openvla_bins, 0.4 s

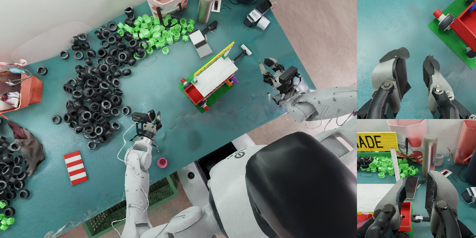R 349 -231 942, -64 -77 3, 77 -64 4, 24. L -108 -27 1124, 27 -83 49, 94 12 -32, 17. Camera 1265, 0 -4 -100

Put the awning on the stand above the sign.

128 128 127 128 128 128 52 94 153 145 97 106 122 33
